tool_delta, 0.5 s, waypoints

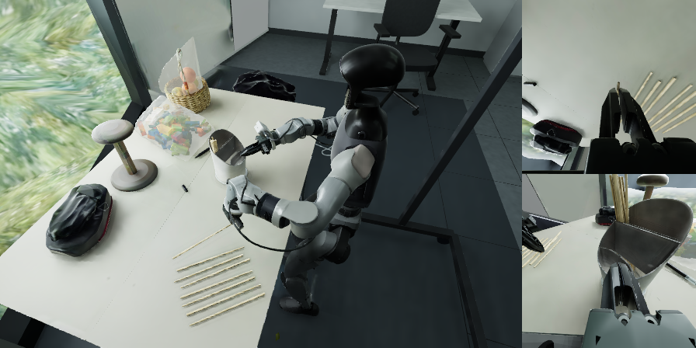R -60 639 705, -91 23 -35, -36 0 93, 0. L -82 689 460, -17 98 9, 54 17 -83, 3. Camera 757, 0 72 69, 100 0 0

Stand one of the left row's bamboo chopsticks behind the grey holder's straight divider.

R492501500500497501500 L549416385546535461497
